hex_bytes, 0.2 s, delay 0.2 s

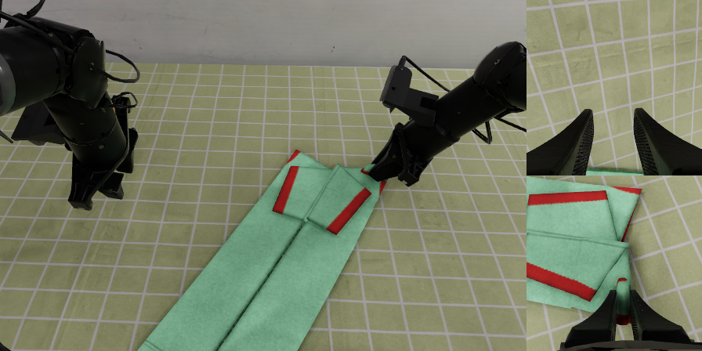R 181 480 475, -50 85 16, 33 1 94, 12. L -186 413 389, -3 97 26, 17 -25 95, 32. Camera 514, 0 72 69, 100 -1 0

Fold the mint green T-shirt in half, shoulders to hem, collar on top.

77D9477B979C7F680DFFF800800800800800800AC8
